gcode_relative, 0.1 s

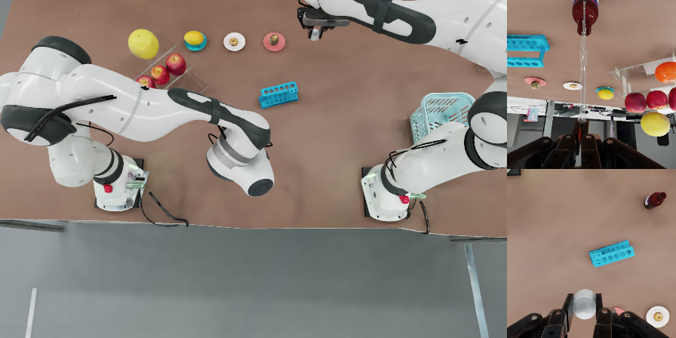R 373 -184 395, 1 1 -100, -2 100 1, 28. L 156 52 254, 81 25 -53, -31 95 -3, 5. Camera -280 -21 1177, 26 1 -96, 4 -100 0

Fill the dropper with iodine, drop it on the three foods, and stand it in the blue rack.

T1 G91 G1 X0.0 Y0.0 Z0.0 A0.0 B0.0 C0.0 S0.4
T2 G91 G1 X-1.2 Y-0.2 Z-0.1 A0.0 B0.0 C0.0 S0.0
